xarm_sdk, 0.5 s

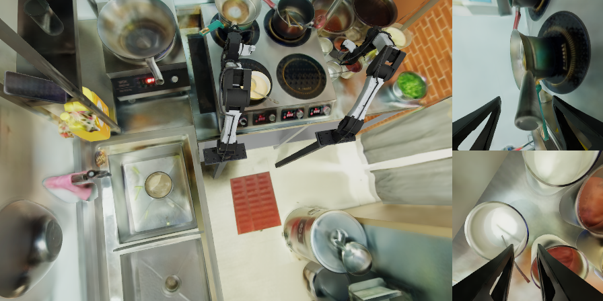R 462 -522 305, 18 17 -97, 63 -77 -2, 37. L 545 173 499, 92 -27 -28, -25 15 -96, 80. Camera -212 437 1382, 21 -14 -97, -18 -98 10
right.set_servo_cartesian([462.2, -521.7, 305.1, -178.9, -14.3, 39.1])
right.set_gripper_position(319)
left.set_servo_cartesian([544.5, 173.5, 499.2, -106.4, 4.2, -107.6])
left.set_gripper_position(695)

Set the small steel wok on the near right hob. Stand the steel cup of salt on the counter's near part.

right.set_servo_cartesian([468.4, -516.4, 271.3, -178.8, -14.4, 39.0])
right.set_gripper_position(316)
left.set_servo_cartesian([569.4, 170.2, 488.6, -106.4, 5.4, -108.2])
left.set_gripper_position(701)
